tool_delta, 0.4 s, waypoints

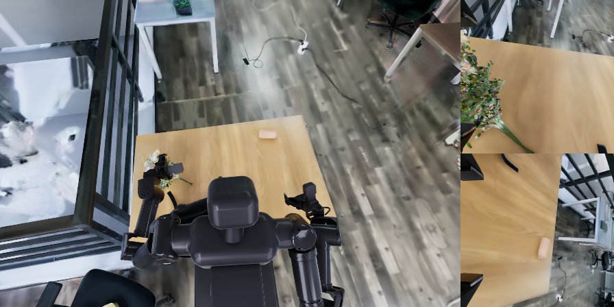R 297 1170 431, -28 57 77, 94 2 33, 107. L -366 1262 620, 9 75 65, 21 63 -75, 107. Camera 1469, -1 88 48, 100 1 0

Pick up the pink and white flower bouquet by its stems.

L522597559486501565500
